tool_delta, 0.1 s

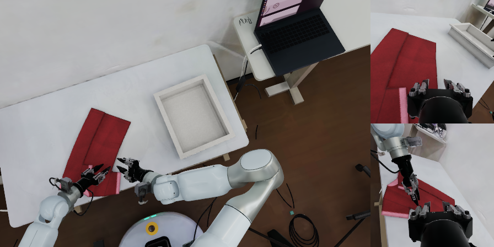R -292 1205 176, -76 51 41, 11 -52 85, 35. L -384 1334 178, 44 65 62, 90 -32 -30, 44. Camera 1382, -1 96 28, 100 1 0

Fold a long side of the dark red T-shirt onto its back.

R500500500500500500501 L500500500500500500495
